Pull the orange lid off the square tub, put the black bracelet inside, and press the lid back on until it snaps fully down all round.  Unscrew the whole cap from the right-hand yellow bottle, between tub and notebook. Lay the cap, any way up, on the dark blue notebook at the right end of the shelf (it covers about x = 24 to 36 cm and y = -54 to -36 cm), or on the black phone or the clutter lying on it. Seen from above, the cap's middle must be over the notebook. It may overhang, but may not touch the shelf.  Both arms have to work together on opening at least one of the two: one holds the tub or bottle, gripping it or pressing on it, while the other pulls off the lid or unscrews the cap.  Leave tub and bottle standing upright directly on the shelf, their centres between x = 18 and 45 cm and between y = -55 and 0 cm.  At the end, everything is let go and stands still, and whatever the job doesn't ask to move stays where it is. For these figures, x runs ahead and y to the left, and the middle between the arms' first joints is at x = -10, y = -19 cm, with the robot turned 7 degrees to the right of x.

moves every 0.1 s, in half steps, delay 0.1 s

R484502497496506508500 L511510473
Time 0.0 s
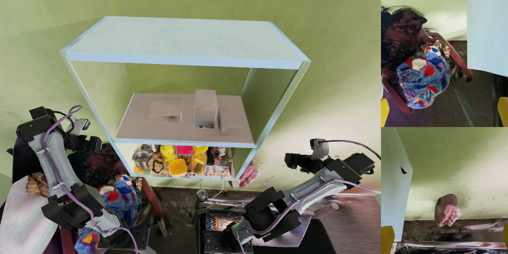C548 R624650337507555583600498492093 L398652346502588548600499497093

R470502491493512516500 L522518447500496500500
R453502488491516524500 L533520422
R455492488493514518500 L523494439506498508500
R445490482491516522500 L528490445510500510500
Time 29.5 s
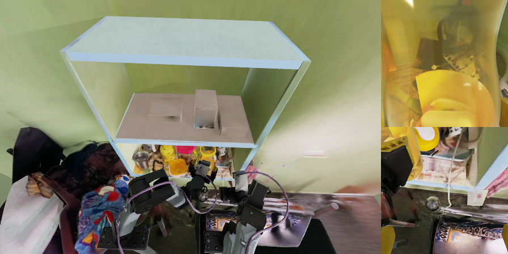C548 R559691319497569572600497507092 L530698356534505594594500466088

L494528510
L494528510
L494524508
L498514504
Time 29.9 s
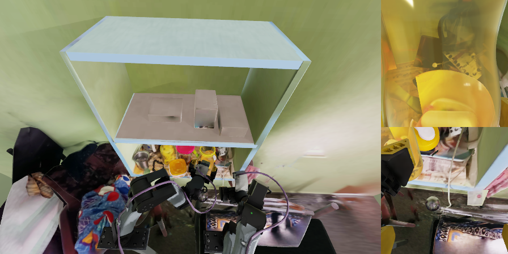C548 R559691319497569572600497507092 L530699357534506594594500466088

L498512504
L498512502
L498512502
L498512500
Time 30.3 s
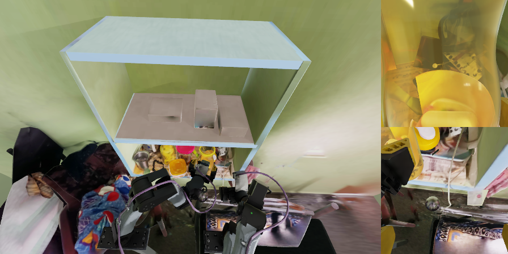C548 R559691319497570572600497507092 L530699357534505594594500466088

L498510500
L498512500
L498510500
L498510500
L498510500
L498510500
L498510500498500504514
L498510500498500504506
L498510500498500504505
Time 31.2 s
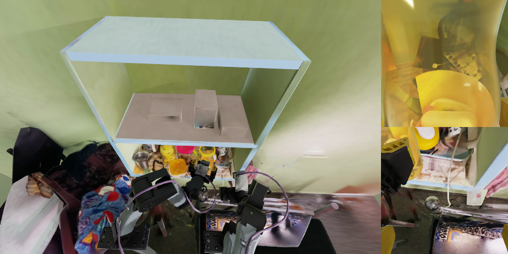C548 R560691319498570572600496507092 L530700357534505594594500466090

hold
L502490496
L502488496
L502488496
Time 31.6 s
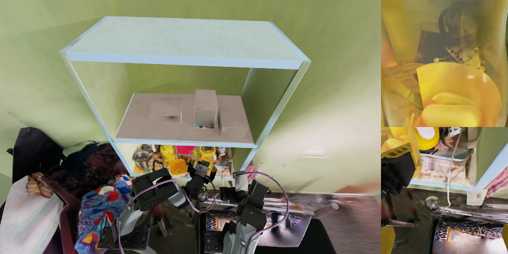C548 R560691319498570572600496507092 L529703358534507594594502466092

L502488496
L498476492
L495462486504502494500
L491452478504502494500
L489442470504504492500
L486448455504508494500
L481460441502512496500
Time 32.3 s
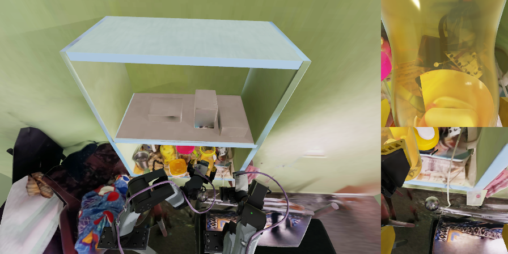C548 R560691319498569572600496507092 L528697355536505593593500464092

L475474427500514500500
L472474421500516500500
L472470419502516498500
L472472421502516498500
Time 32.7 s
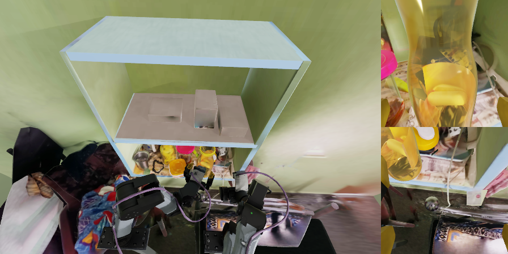C548 R560691319498569572600496507092 L524695343542507590590501457092

L460464452502522506500
L447454484503530512500
L438450503505536518500
L438460503505542524500
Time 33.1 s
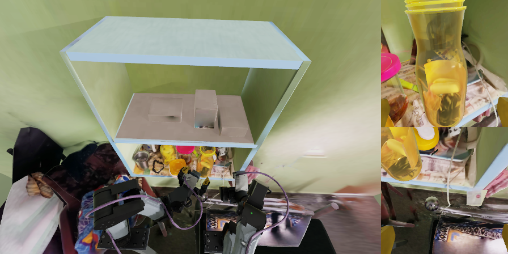C548 R560691319498569572600496507092 L515686340551506586586503449092

R485522515 L451492484503546530500
R469542529500498500500 L463514470500548534500
R460560538500498502500 L470526463499544532500
R464568538500504502500 L466530457499542530500
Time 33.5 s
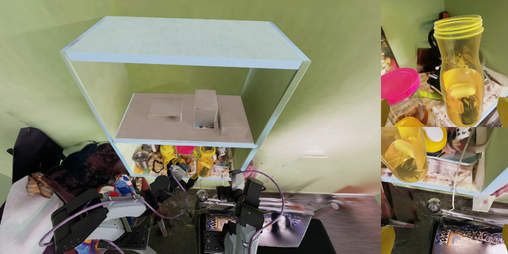C548 R554695322492569572599496514092 L505682341563510577576513436092

R466564544504510502500 L460530454499542528500
R466558546506510502500 L458528454501540526500
R460552544510512502500 L458530448501540524500
R456542544516514503500 L459538442501542524500
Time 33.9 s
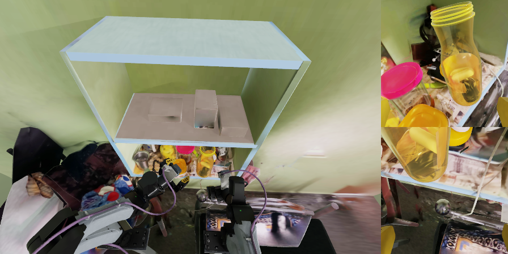C548 R545705327489569571598497518092 L497682337572516568564521426092

R450534540520512503500 L459542438501540524500
R448524536524512505500 L457544434503542522500
R442516535526512509500 L455544428505542520500
R441510533529512511500 L457546426503542520500
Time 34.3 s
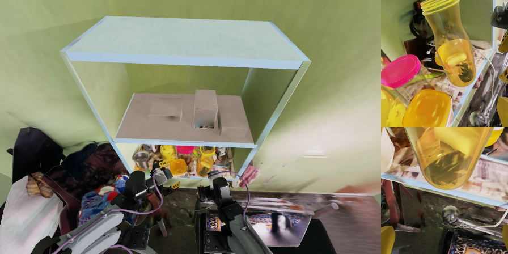C548 R534711331486565574598497521092 L488685333578520560554528420092

R439502527533512513500 L454542422507542518500
R435496523535512514500 L452540420511542516500
R435486521537512516500 L450542420511540514500
R435484523539512516500 L477538429504536508500
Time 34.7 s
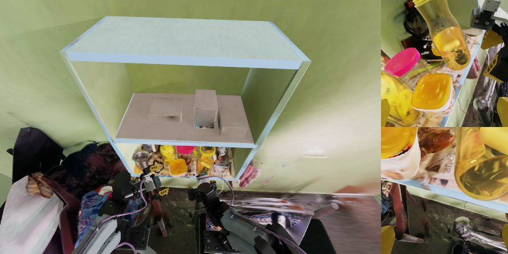C548 R521715332482558579597497525092 L477687327581522554543538418092

R437482521539512518500 L503528440498534502500
R441482519537512518500 L518516453496528498500
R463472520533512517500 L513510467498518498500
R469472521531514517500 L509506478498512498500
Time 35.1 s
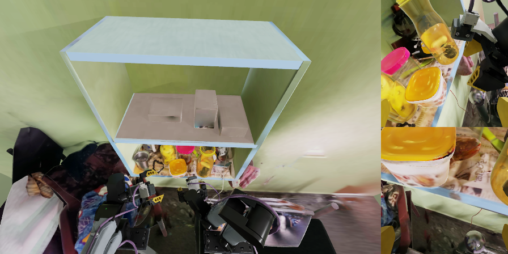C548 R508719332479547585596496526092 L474690322586524545533542415092

R471476521527512515500 L507504482498510498500
R471492515522508509500 L505504486498508498500
R479494513518508507500 L504502492
R484492511516508505500 L502502496
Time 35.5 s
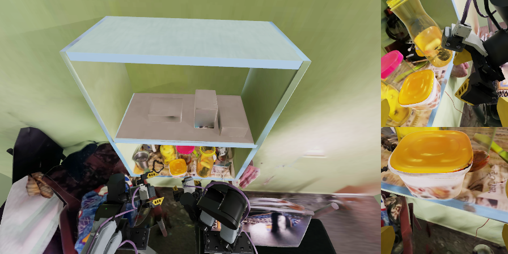C548 R503719334478539590597497525092 L475690319588523541529541414092

R486492509514506503500
R490498506512506501500
R494506504510506498500
R494508502510506496500
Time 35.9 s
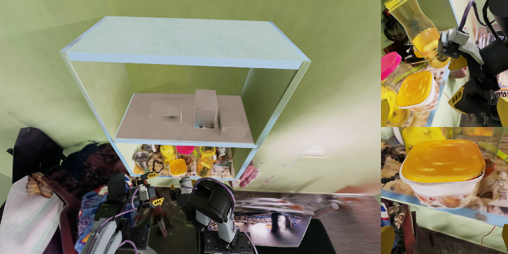C548 R499719336478533592597500524092 L475690319588523541529541413092

R496506502508504496500
R502504502506504494500
R508504502506504494500
R510506500504504492500
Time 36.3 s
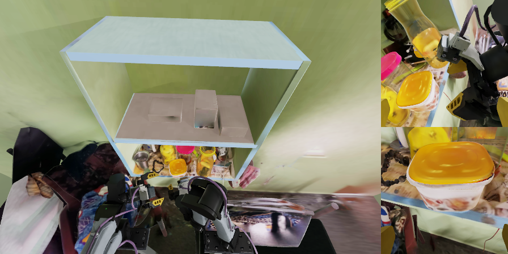C548 R497718336477530593597501523092 L475690319588523541529541413092

R512508497502504492500
R512508497502504492500
R512508497502504492500
R510508498502504492500
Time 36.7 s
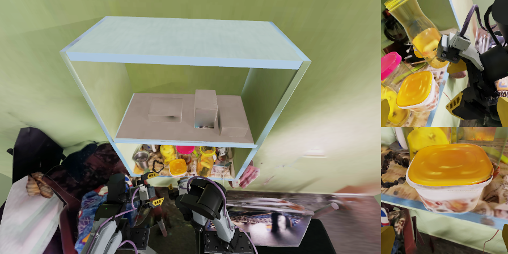C548 R498718336479529593597500523092 L475690319588523541529541413092

R508508498500502494500
R506504498
R504504498
R504504498
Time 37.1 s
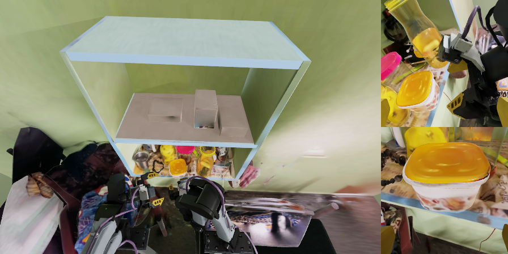C548 R498719336480529593598497522092 L475690319588523541529541413092

R504504498
R502504498
R502504498
R502504498
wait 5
R493512520
R484522543500502500500
R475522559
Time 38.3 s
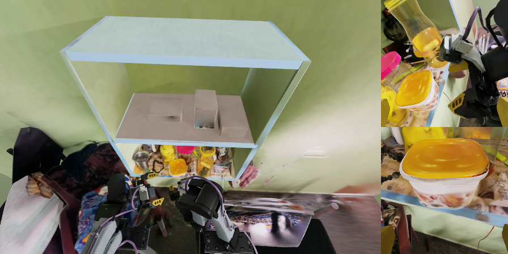C548 R499722337482532593598494520092 L475691319588523540529540413092

R465508568502500506500
R465496564502496508500
R469496561502494504500
R473502557500492502500
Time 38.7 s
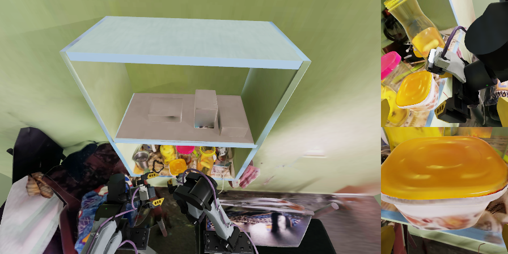C548 R496723347484529594598497517092 L475691319588523540529540413092

R474506555498492498500
R478508543496492496500
R479510533496492496500
R485514519494492496500
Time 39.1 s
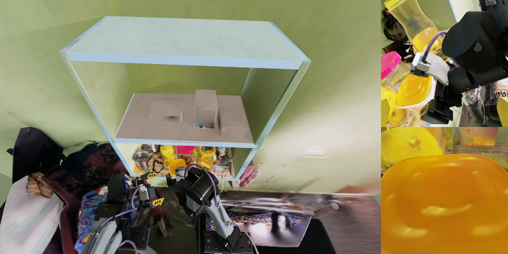C548 R494722355484527595598499518092 L475691319588523540529540413092

R488514511494494496500
R490510508496494496463
R490508508496494496463
R490506508496496498476
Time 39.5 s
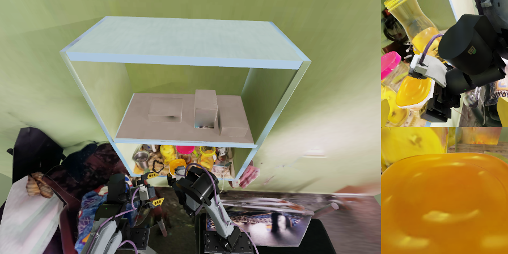C548 R494723355483528594598498518081 L475691319588523540529540413092

R490506508496496498476
R492506506496496496476
R494506502
R496506500
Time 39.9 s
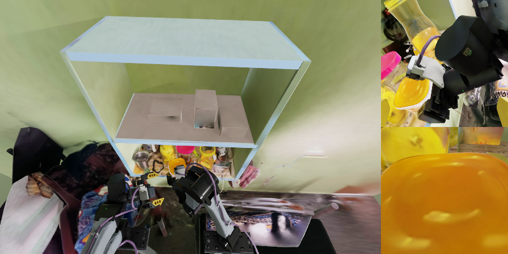C548 R493723356482529594598498519081 L475691319588523540529540413092

R501498488
R505490478
R506480464496492498490
R510470454496486498490
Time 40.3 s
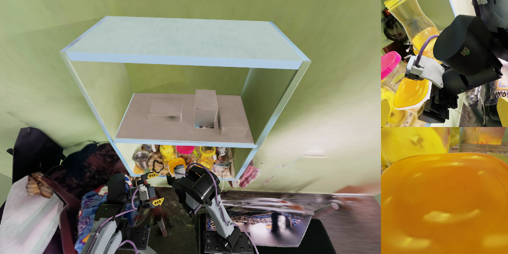C548 R493723356482530594598497520081 L475691319588523541529540413092

R502464454496472500490
R494458462498460504490
R486452467500452508490
R487450471500448510490
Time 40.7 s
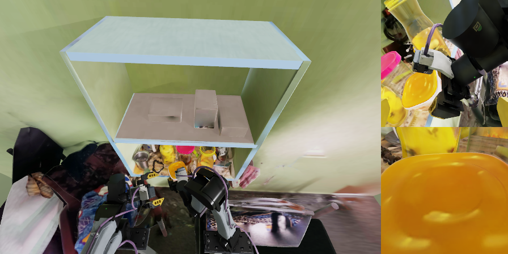C548 R495721349468538587593496536081 L475691319588523541529540413092

R482448463502444510490
R478450455504442510490
R477454443506440508490
R479458439506438508490
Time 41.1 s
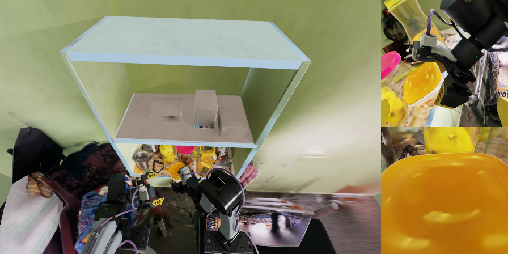C548 R495717344447540575581499558081 L475691319588523541529540413092

R481460435508438508490
R483462433508438508490
R483466427510436508490
R486468423510436508490
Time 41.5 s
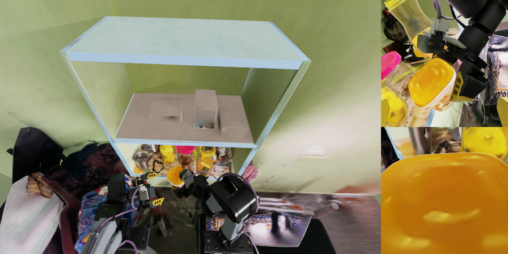C548 R495715337428540557563501578081 L475691319588523541529541413092

R488470420510436508490
R490474422510440510490
R491478436510452510490
R493482442508456508490
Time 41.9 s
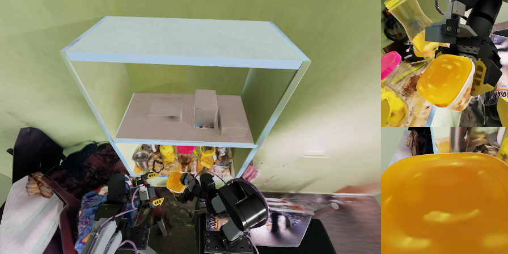C548 R494713330416537540543501590081 L475691319588523541529541413092

R496482448508460508490
R498478456508464510490
R496478464510468510490
R495478468509466512490
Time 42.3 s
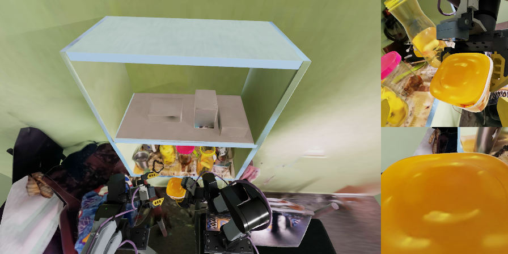C548 R495713323410537525528502596081 L475691319588523541529541413092

R493474474511466512490
R493472476511464514490
R495478476509466512490
R495482478506474510490
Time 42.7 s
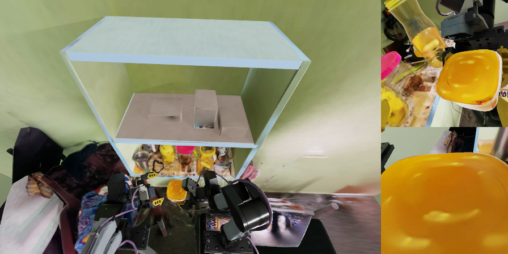C548 R495712321407534513514501599081 L475691319588523541529541413092

R495486482504484508490
R495488486502490508490
R496488492502492508490
R496488492502494506490
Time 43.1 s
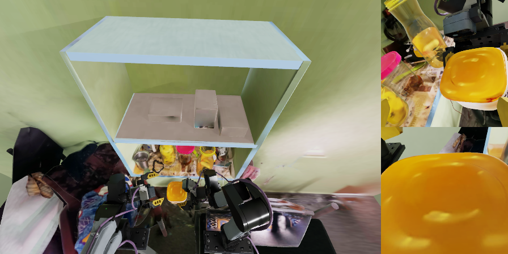C548 R494712319405532507507500600081 L475691319588523541529541413092

R496488494502494506490
R498490496502496504490
R498492498
R498494500
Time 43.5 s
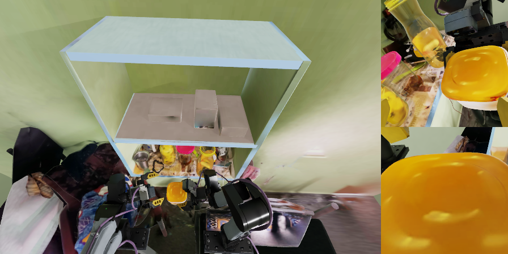C548 R494711318405530505505500600081 L475691319588523541529541413092

R498494502
R498496502
R498496502
R498496502
R498496502
R500496504
R500496504
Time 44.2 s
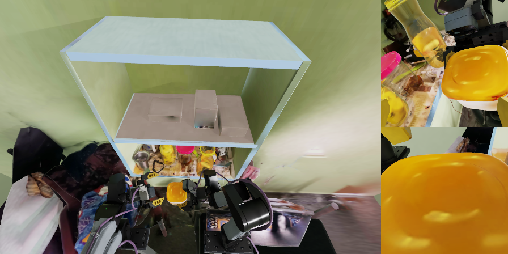C548 R494711318405530505505500600081 L475691319588523541529541413092

hold
hold
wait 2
L512510497486506501500
L522520495474514501500
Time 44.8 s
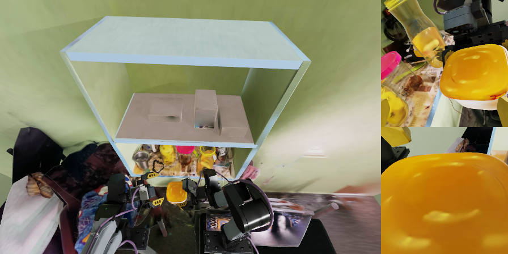C548 R494710318405529505505499600081 L475691319588524540529540413092

L530526495462518502500
L534516496464520502500
L534502500470520499500
L534498500472520499500
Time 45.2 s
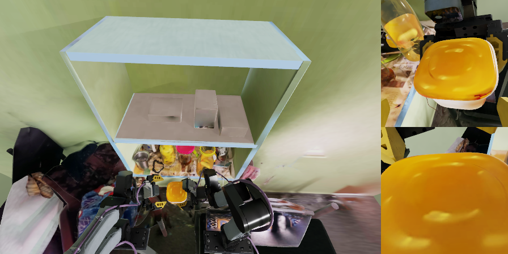C548 R494710318405530505505500600081 L480699316591534523519517403092

L536496502476520499500
L538490502480520499500
L538488502484520499500
L538484502486520499500
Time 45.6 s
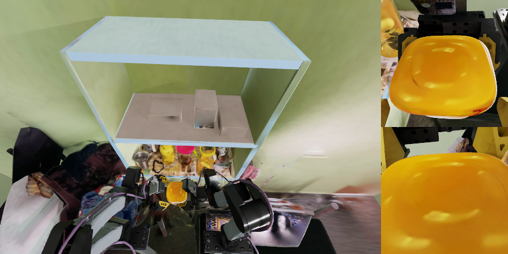C548 R494710318405530505505500600081 L485703315592539508509502400092

L528482505492514496500
L518482503496508496500
L510480502500504496500
L508478502500504494500
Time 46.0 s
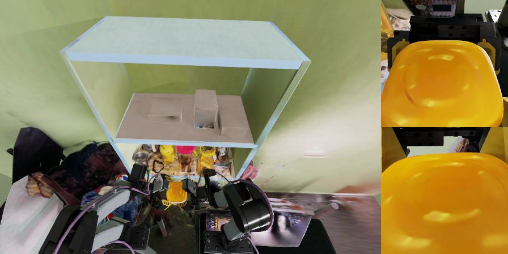C548 R494710318405530505505500600081 L487703316592540503504498400092

L508478502500504494500
L508478502500504494500
L508480500500504496500
L506486498498504496474
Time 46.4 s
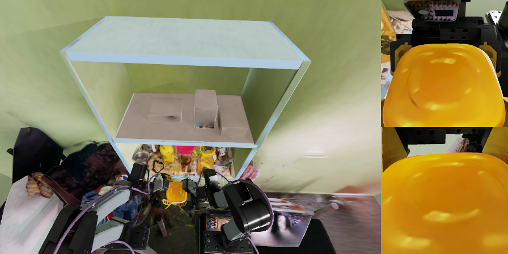C548 R494710318405530505505500600081 L488702316592539503504499400092

L502492496496502496474
L500494496498502498479
L500494496498502498479
L500496496498502498479
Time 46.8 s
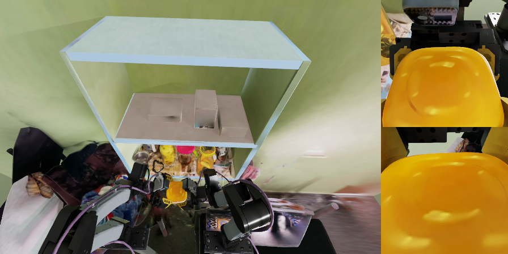C548 R494710319405529505505499600081 L488701316592539502503499400088

L500496496
R500504498 L500496496
L502490496
L502482496
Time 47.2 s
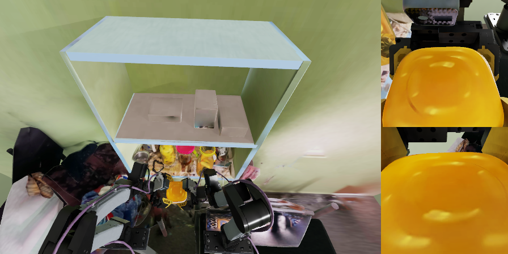C548 R494710319405529505505499600081 L488701316592539502503498400088

L500476498
R500504500 L498472498
R502506502 L492470498
R502508502 L486468499506502496490
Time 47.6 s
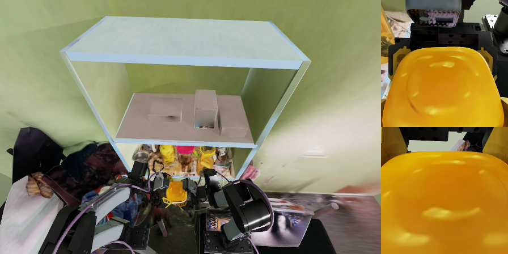C548 R494709318404528503503499600081 L488699315592540500503494400088

R504510504498504496490 L488472501508502494490
R502508500 L490488496506500498490
R502504496 L494506492
R502504494 L494510494502500506490
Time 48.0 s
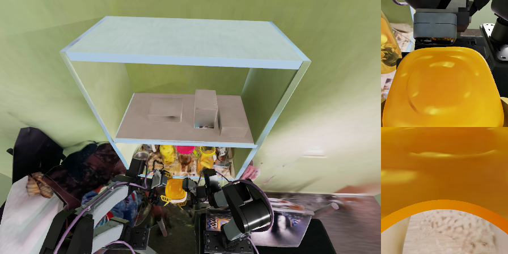C548 R494710319405530506505498600081 L488694316594535500501497400088

R500502494 L494512496504498506490
R500502494 L494512498504498506490
R500500496 L494510500504498506490
R500500496 L494514500502498506490
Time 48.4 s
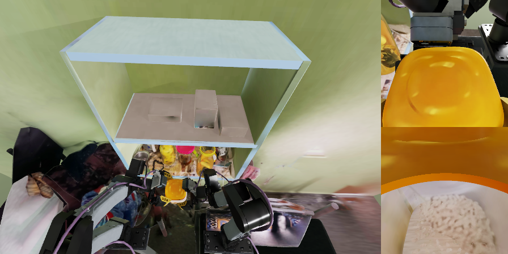C548 R494710319405530506505499600081 L488694316594535500501498400088

R500500496 L494514500500496506490
R500500496 L494514500500496506490
R500498496 L496512500
R500498496 L496512500
